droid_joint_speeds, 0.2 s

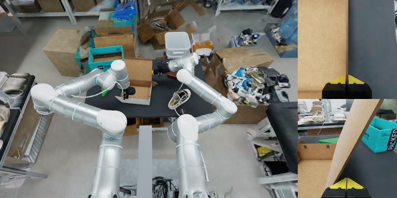R joints 19 68 -8 112 -66 38 41, 856 -20 164, 12 84 -52, 99 -14 0, 0. L joints 107 76 11 117 82 22 -31, 632 205 87, 0 0 -100, -99 13 0, 3. Camera -117 -18 1266, 53 2 -85, 0 -100 -2

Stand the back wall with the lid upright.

[-0.01, 0.02, 0.00, 0.03, -0.01, 0.01, 0.02, 1.00, 0.00, 0.00, 0.00, 0.00, 0.00, 0.00, 0.00, 1.00]
